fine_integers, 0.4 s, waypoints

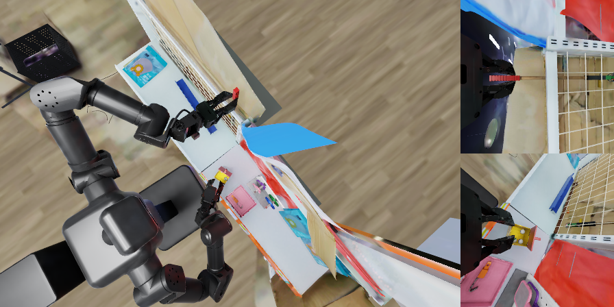R 342 -36 96, 51 39 -77, 61 -80 0, 28. L 600 193 466, 95 9 -29, -9 100 1, 16. Camera 418 -52 1194, 6 10 -99, 84 -55 0
34194,-3584,9641,-26155,-8805,-9529,2816,59969,19300,46634,-758,18633,774,1555

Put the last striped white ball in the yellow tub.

40295,1875,17583,-22814,-9018,-12880,4524,59952,19278,58757,-756,18641,732,0
